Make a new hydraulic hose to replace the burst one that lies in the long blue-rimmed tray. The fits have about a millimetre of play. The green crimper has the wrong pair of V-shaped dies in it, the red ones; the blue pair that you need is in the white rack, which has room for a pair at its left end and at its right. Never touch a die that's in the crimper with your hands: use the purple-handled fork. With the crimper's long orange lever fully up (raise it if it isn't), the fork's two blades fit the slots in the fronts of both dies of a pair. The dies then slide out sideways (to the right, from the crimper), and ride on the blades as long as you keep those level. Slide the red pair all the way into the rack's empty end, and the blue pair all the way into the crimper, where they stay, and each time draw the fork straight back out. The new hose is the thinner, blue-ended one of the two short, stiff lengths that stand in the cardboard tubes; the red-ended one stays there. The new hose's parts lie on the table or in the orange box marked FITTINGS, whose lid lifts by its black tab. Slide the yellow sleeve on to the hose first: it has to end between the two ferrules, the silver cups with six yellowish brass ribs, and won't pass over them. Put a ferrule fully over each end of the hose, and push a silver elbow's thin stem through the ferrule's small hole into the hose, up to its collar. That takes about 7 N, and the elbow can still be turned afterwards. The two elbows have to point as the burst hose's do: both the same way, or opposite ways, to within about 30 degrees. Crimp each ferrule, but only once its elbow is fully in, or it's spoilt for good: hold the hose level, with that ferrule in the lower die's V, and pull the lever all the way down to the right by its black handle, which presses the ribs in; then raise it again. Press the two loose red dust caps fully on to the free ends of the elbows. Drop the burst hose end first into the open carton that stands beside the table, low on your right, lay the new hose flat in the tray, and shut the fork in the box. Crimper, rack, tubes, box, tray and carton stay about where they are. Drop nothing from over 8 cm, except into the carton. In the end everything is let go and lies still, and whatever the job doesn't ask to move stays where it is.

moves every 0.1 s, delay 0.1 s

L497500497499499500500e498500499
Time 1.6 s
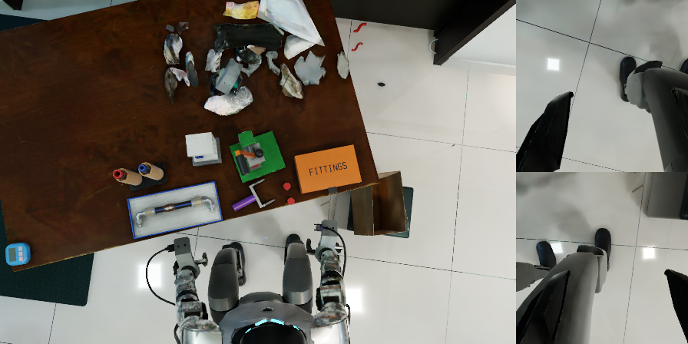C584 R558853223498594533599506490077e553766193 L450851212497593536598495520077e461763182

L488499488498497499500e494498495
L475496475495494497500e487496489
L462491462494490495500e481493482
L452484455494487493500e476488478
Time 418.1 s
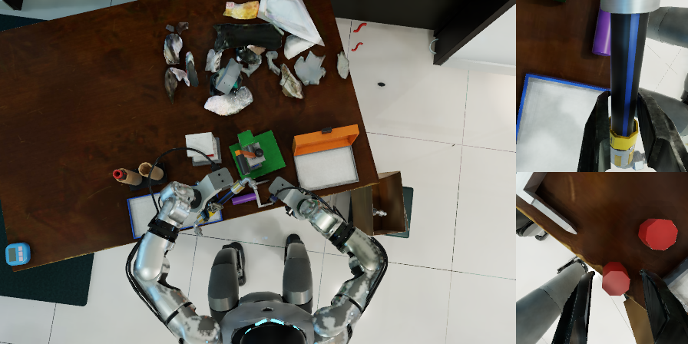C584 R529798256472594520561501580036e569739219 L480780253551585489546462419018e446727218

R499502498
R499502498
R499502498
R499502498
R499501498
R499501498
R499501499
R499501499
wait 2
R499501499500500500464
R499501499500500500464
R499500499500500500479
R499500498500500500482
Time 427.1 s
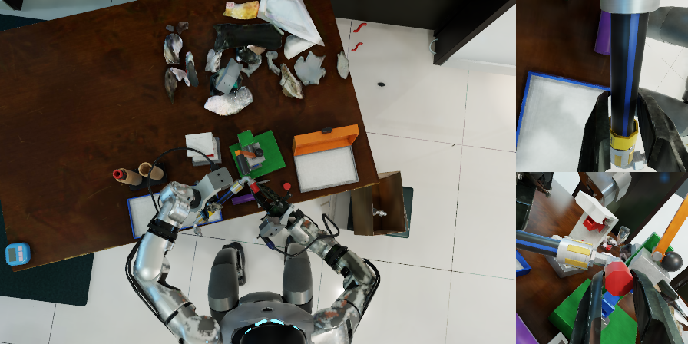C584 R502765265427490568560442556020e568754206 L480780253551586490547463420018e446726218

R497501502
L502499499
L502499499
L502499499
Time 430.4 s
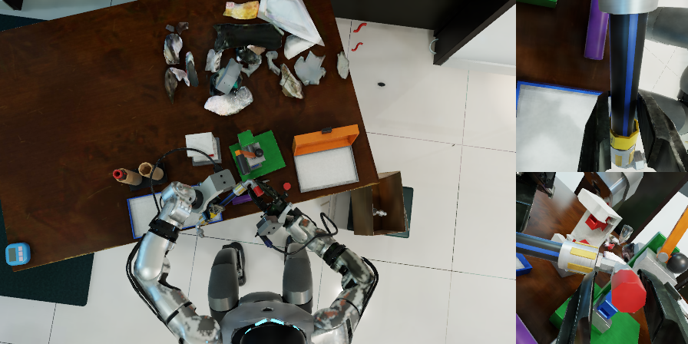C584 R501765266427492568559442556032e567754206 L482780252553584487542460419017e447727218

R501497499 L493501505502497503490
R501498499 L493501505502497503490
R502498500 L493501504502497503490
R501499500 L493502504501497502490
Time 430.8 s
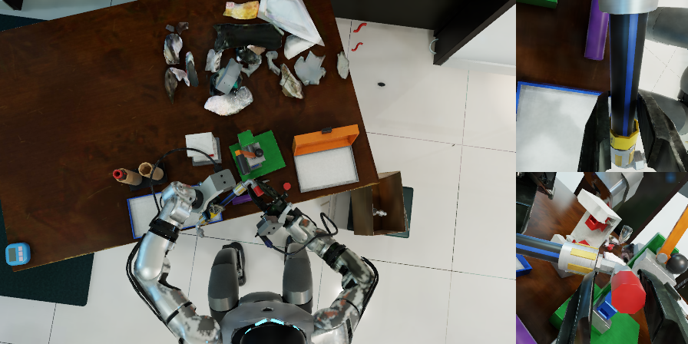C584 R501765266427491567559442556032e567754206 L482779252553584487542461418017e447727218

R501499500 L493502504501497502490
L493502505501496502490
L493502504501496503490
L493502504501496503490
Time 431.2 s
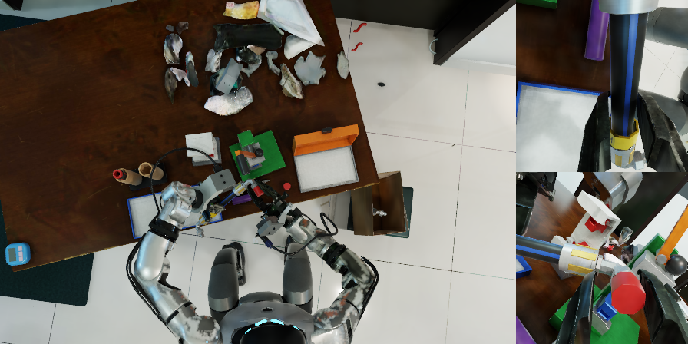C584 R501765266427491567559442556032e567754206 L482779252553584487542461418017e447727218

R501500500500499499500e502499500 L493502504501497503490
R501500500501496495500e504495502 L493501504501497502490
R501501499502492489500e508490505 L493501504501497502490
R502501499503488484500e511485508 L493502504501497502490
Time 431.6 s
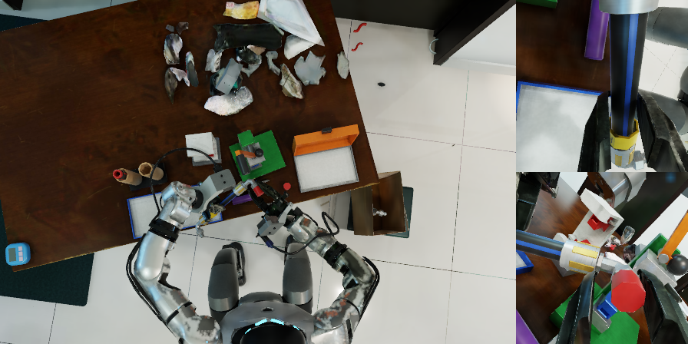C584 R501765266423495564553438558032e569752207 L482779252553584487542460418017e447727218

R505503498502485479500e513481509 L493502505501496503490
R509505496501483475500e514478509 L493502505501496503490
R515505496500483473500e514475508 L493502504501496503490
R520504497500485473500e514474507 L493502505502497503490
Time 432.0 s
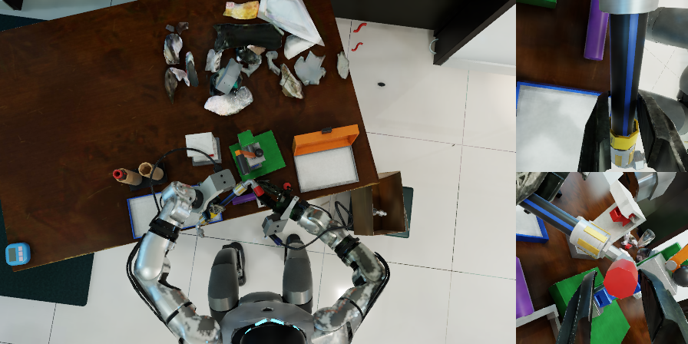C584 R505767265414519548519425564032e573745210 L482779252553584487543460419017e447727218

R525503498500487473500e512475505 L493501504502497503490
R527502498499490475500e511476503 L493501504501497502490
R527501498498492478500e509479501 L493501504501497502490
R523499499499495483500e507484500 L493502505501496502490
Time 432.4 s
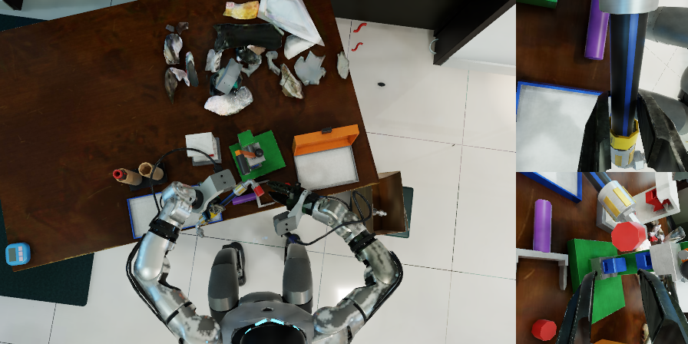C584 R513768264418544536488425565032e577737212 L482779252553584487542461418017e447727218

R516499500499497490500e504490500 L493502505501496503490
R508497502500499496500e502495500 L493502505501496503490
R504496503 L493502504501497503490
R504498504 L493502504502497503490
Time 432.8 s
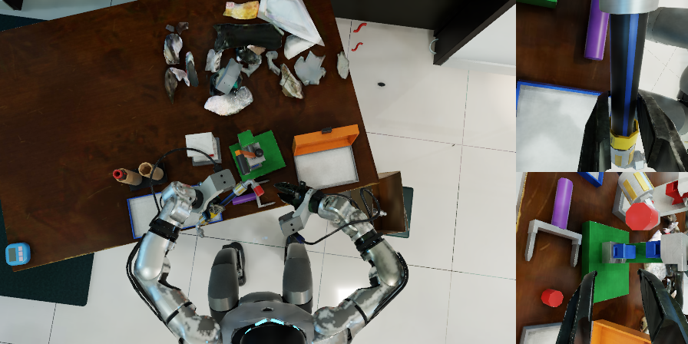C584 R517769263422554531476428565032e578734212 L482779252553584487542460419017e447727218

R503498504 L493501505502497503490
R503497504 L493501505501497502490
R503497504 L492502505501496502490
R503497504 L493502505501496503490
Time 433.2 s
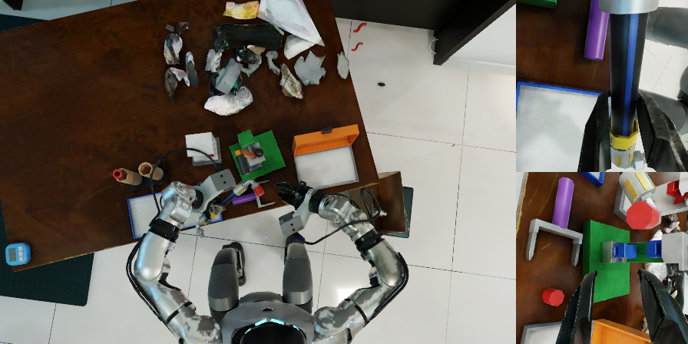C584 R518769263422554531476428565032e578734212 L482779252553583487542460419017e447727218

R503497504 L493502504502497503490
R503497504 L493502504501497503490
R502498504 L493501504501497502490
R502498503 L493501504501497503490
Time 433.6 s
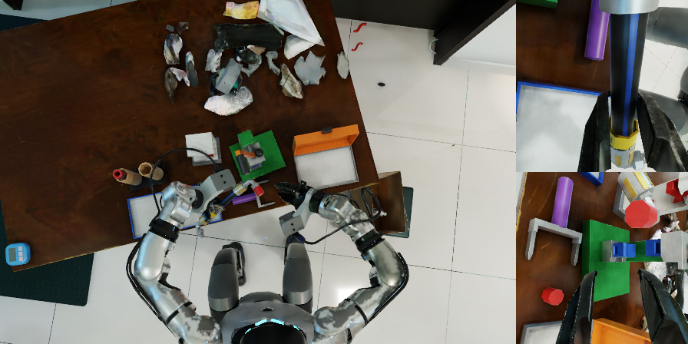C584 R518768263422554532476428565032e579734212 L482780252553584487542460419017e447727218

R501499502 L492501505502497503490
L492502504501497503490
L492501505502496503490
L492501505502496503490
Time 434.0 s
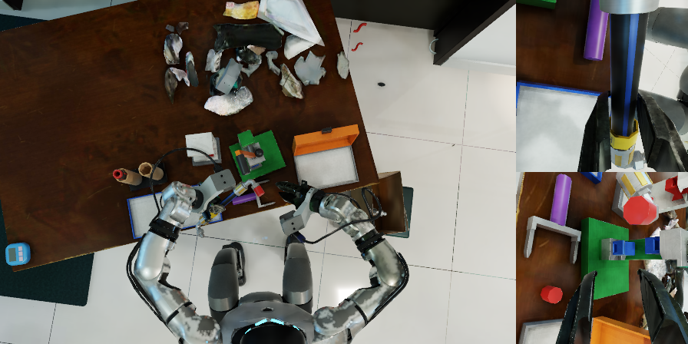C584 R518768264422554532476428565032e579733212 L482779252553584487542460419017e447727218

L493502505501497503490
L493502504501497502490
L492502504501496502490
L492501504502497503490
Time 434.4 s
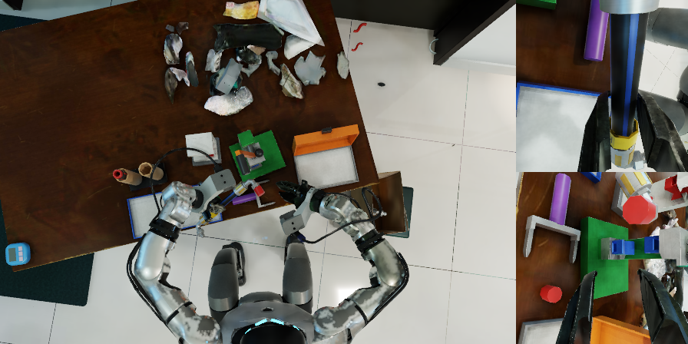C584 R518768264423554533477428565032e579733212 L482779252553583487542460419017e447727218

L493501504501497503490
L493501505501496503490
L492502505501496503490
L493501505501496503490
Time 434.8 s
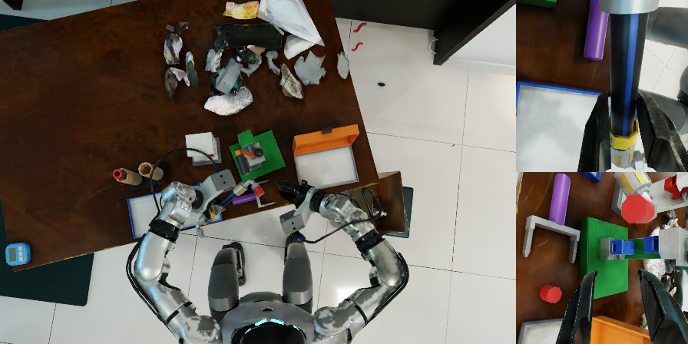C584 R518768264422554533477428565032e579733212 L482780251553584487542460419017e447727218

L493501505502497503490
L493501505501497503490
L494501505502497502490
L493501505502497502490
L493501505502497503490
L493501505501497503490
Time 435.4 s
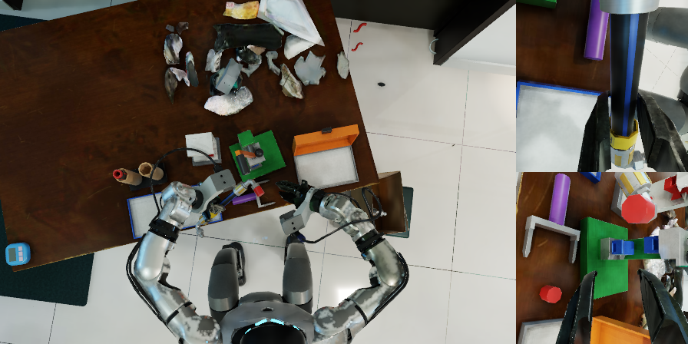C584 R518768264422554533477428565032e578733212 L482779252553584487542460418017e447727218

L492502505501496503490
L492502505501496503490
L493501505502497503490
L492502504501497503490
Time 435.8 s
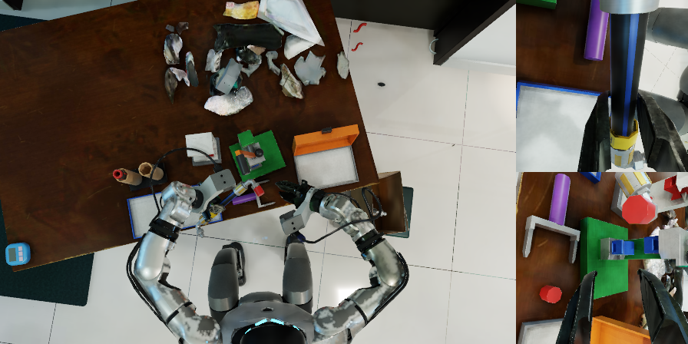C584 R518768264422554533477428565032e578733212 L482779252553584487542460418017e446727217

L499501505503496499490e498501498
L514497509507495490490e496506495
L533488514513492478490e493512490
L543475521517488469490e491515487
L542462526518484466490e491515485
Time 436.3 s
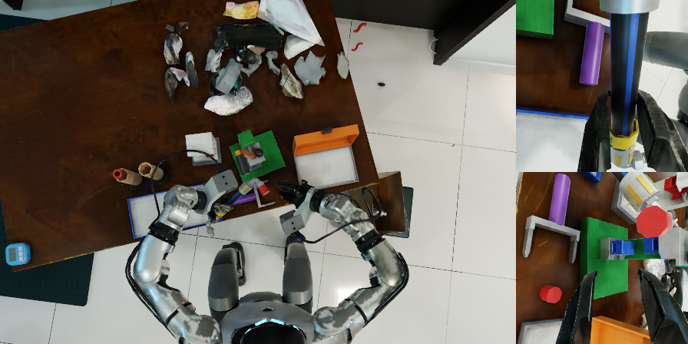C584 R518768264422554533477428565032e578733212 L492777253571571498538459417017e445730215

L531456529516481469490e492512486
L517464524512484478490e494508489
L505479516507490489490e496503494
L498491510503494497490
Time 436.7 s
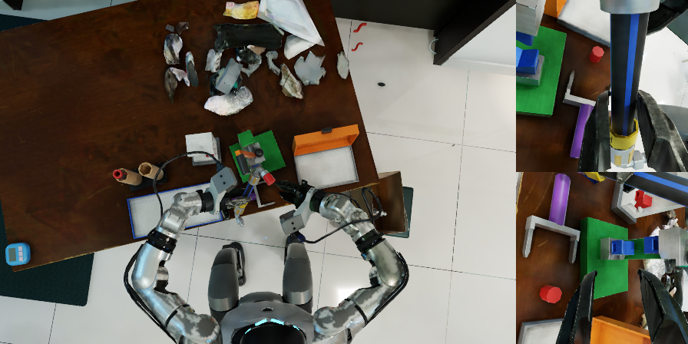C584 R518768264422554533477428565032e578733212 L501767259587547517538459417018e443734211

L495498506501496500490
L495500505500496501490
L495500505500497501490
L495500505500497501490
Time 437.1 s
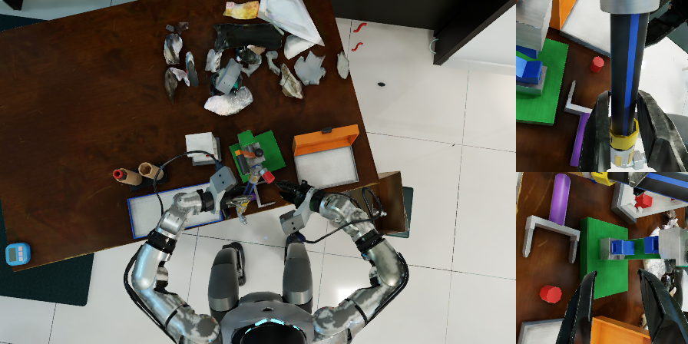C584 R518768264422554533477428565032e578733212 L501765260588544519539459417018e443735211

L494501505500497502490
L495501505501497502490
L495501505501497502490
L495501505501497502490
L495501505501497502490
L495501505501497502490
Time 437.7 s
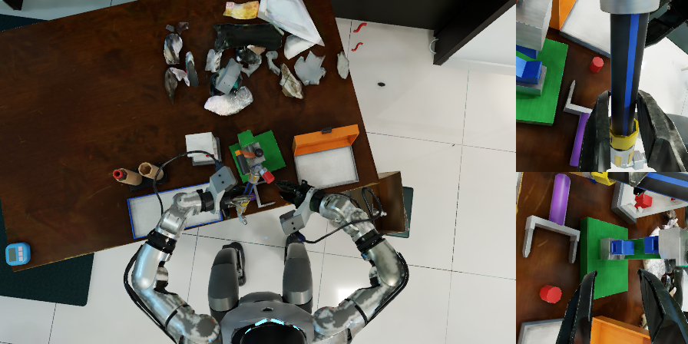C584 R518768264422554533477428565032e578733212 L501765261587544520539459418018e443735211

L496500504
L497500502
L498500501
hold
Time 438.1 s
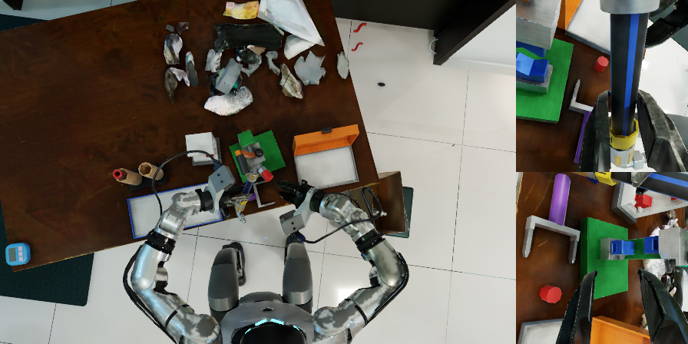C584 R518768264422554533477428565032e578733212 L500765261587545521541460418018e443734211

hold
R502504502498502498500e499500502
R505515509492506494500e494501507
R510529515483511488500e488501514
R516542517473515483500e481501521
R522547513466518479500e476498524
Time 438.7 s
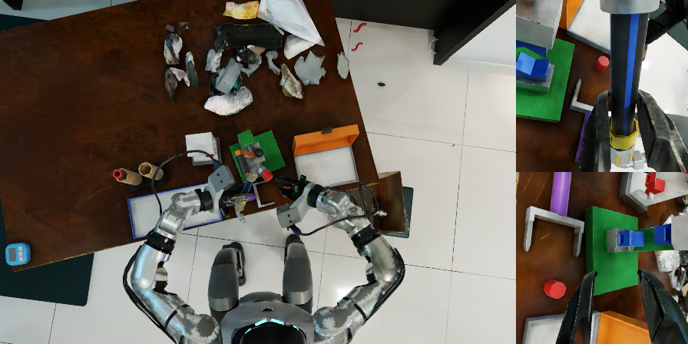C584 R519773268430564531476437574032e575734216 L500765261587545522541460418018e443734211

R526545504462520477500e473496524
R526537496462520477500e473493522
R523525490465519479500e474492519
R519514489472516483500e478491514
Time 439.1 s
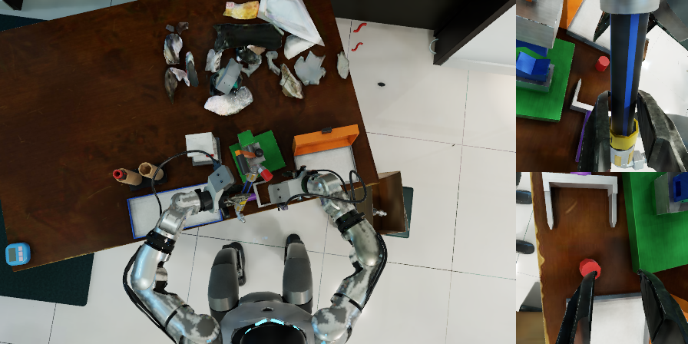C584 R525786269456590508485484598032e565732224 L500765261587545522541460418018e443734211

R515508490481512489500e487494508
R511504494490507494500e495497503
R506503497496503497500
R503501499
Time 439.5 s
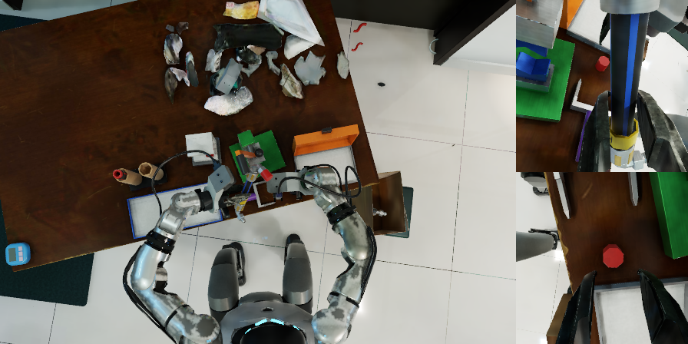C584 R528787267464593498494500600032e561730227 L500765261587545522541460418018e443734211

R502500500
R502500500
R502500500
R502500500
R502500500
R502500500
R502500500
hold
R502500500
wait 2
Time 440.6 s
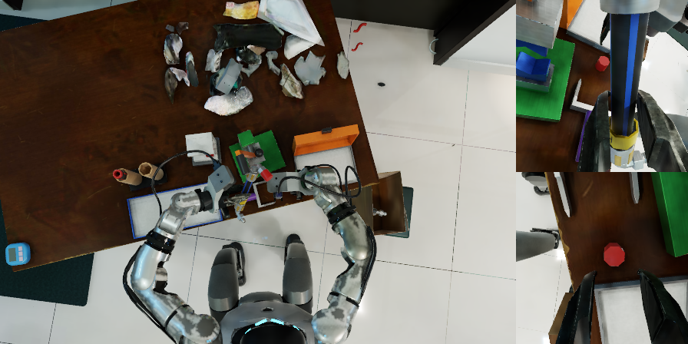C584 R529788267465594498495501600032e561730227 L500765261587545522541460418018e443734211

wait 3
R499504500
R498508500
R498511501
R499512500
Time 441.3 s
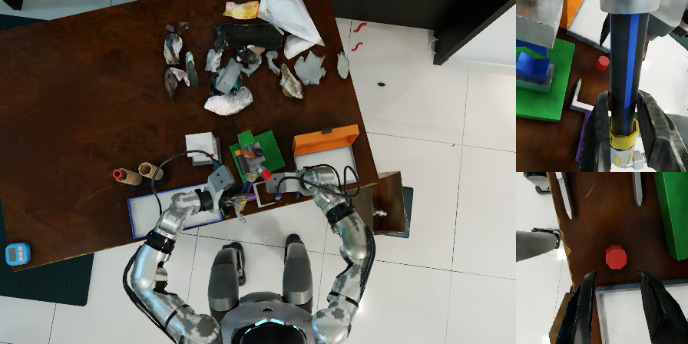C584 R528789266465594497494501600032e560731227 L500765261587545522541460418018e443734211

R499511500
R500510499
R499509499
R499509499
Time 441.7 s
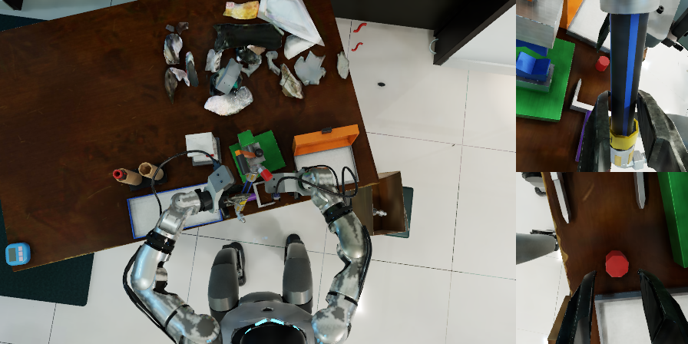C584 R527792266465593497495501600032e559733228 L500765261587545522541460418018e443734211

R499508499
R500508499
R500507499
R500507499
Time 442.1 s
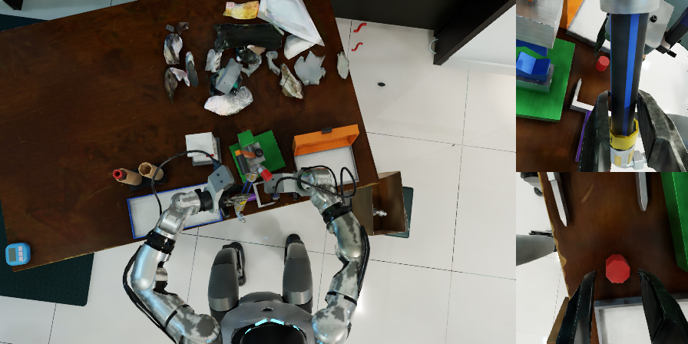C584 R526794266465593497495501600032e558734228 L500765261587545522541460418018e443734211

R500507499
R500507499
R500507499
R500506499
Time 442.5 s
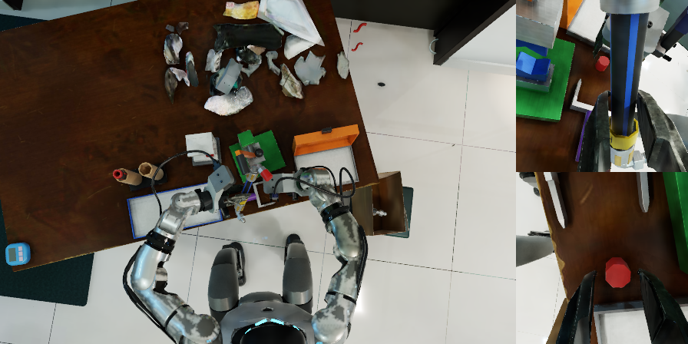C584 R526795266464593497495501600032e557734228 L500765261587545522541460418018e443734211

R500506498
R500507498
R500507498
R500507499
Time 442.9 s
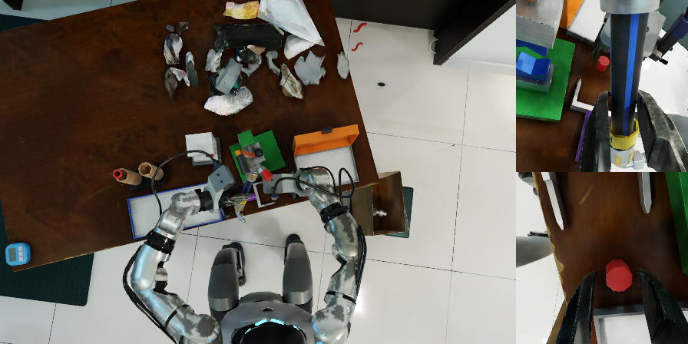C584 R526796266464593497495501600032e556735228 L500765261587545522541460418018e443734211

R500507499
R500506499
R501505499
R501504498
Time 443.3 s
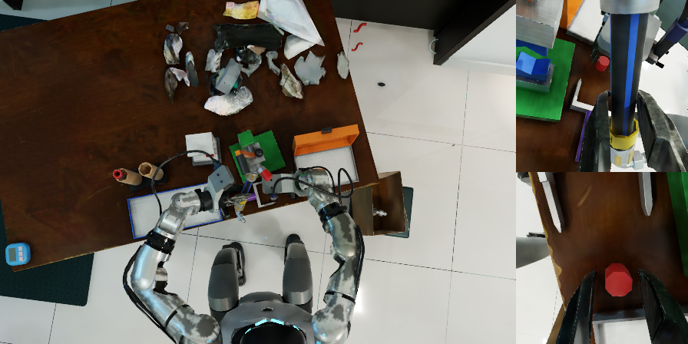C584 R526797266464593497495501600032e556736228 L500765261587545522541460418018e443734211

R500504498
R500503498
R501503498
R501503498
R501503498
R501503498
R501503498
R501503498
R501503499
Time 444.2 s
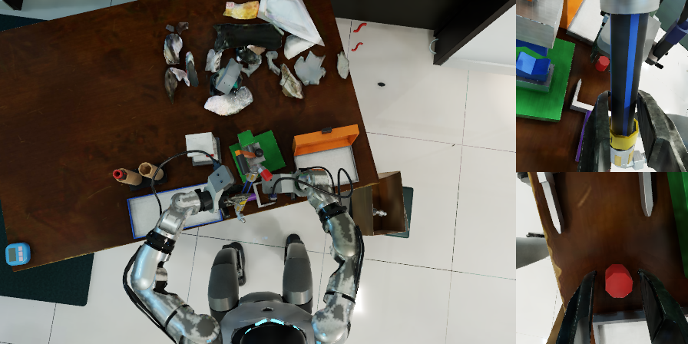C584 R525797266464593497495501600032e556736228 L500765261587545522541460418018e443734211

R502503498
R502502499
R501502499
R500502499
R500502499
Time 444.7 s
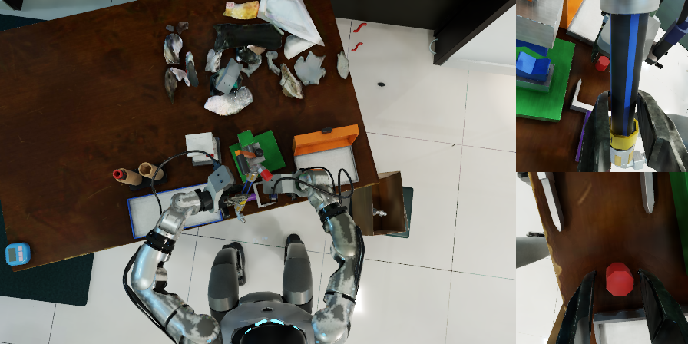C584 R526797266465594497495501600032e556736228 L500765261587545522541460418018e443734211

R500502499
R500502499
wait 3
R500501499500500499468
R500501500500500499468
R500500500500500500482
R500500500500500500482
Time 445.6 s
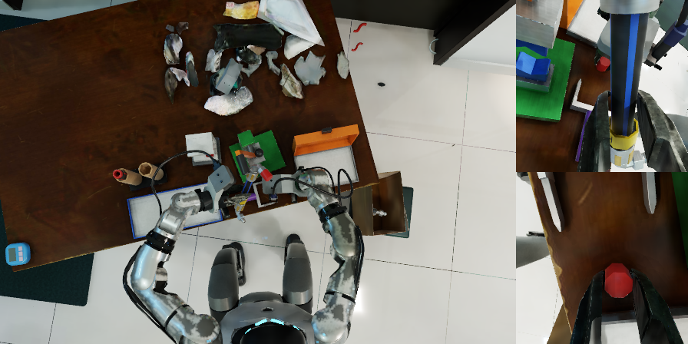C584 R526798266465594497495501600019e556736228 L500765261587545522541460418018e443734211

R499500499500500500482
hold
R500500500501499500490e501500499
R500500500504496502490e505501498
R499499501508492504490e511503495
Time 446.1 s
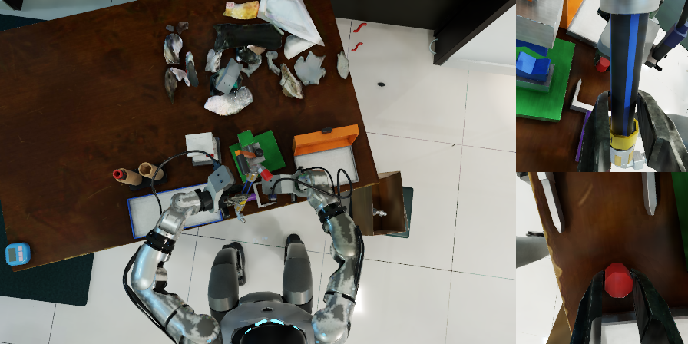C584 R526798266465594498493500600019e557736227 L500765261587545522541460418018e443734211

R497497500513488506490e517504492
R495494499518484508490e522504488
R491488497521480510490e525503486
R486480493523477512490e526502483
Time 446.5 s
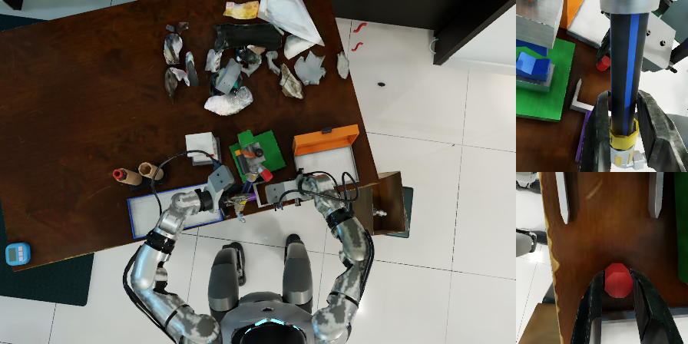C584 R526797265457590508478481596019e564737223 L500765261587545522541460418018e443734211

R481472488525476514490e527500481
R478465483526474515490e527497480
R477462476525474515490e524495480
R478461471523474515490e522494480
